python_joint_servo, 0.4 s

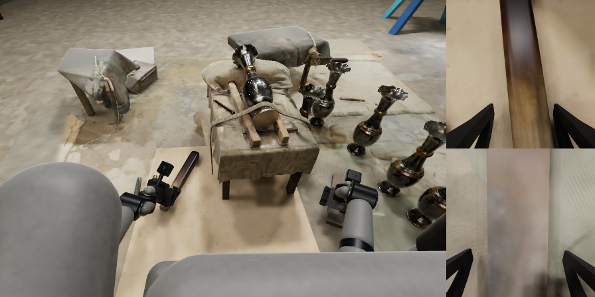R joints 13 -6 26 -99 -7 56 -3, 463 -354 24, 43 -22 -88, -46 -89 0, 87. L joints 3 33 -12 -82 13 17 -21, 530 250 27, 63 -32 -70, -45 -89 1, 56. Torso joints 12. Base. Camera 64 60 733, 69 0 -72, -1 -100 0
right.servo_j([0.235, -0.112, 0.462, -1.721, -0.116, 0.970, -0.056])
right.gripper.move(0.087)
left.servo_j([0.061, 0.569, -0.211, -1.434, 0.227, 0.293, -0.373])
left.gripper.move(0.056)
torso.move(0.012)
base.move(0.000, 0.000, 0.000)

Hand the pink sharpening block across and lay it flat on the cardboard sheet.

right.servo_j([0.219, -0.112, 0.470, -1.667, -0.116, 0.929, -0.056])
right.gripper.move(0.048)
left.gripper.move(0.057)
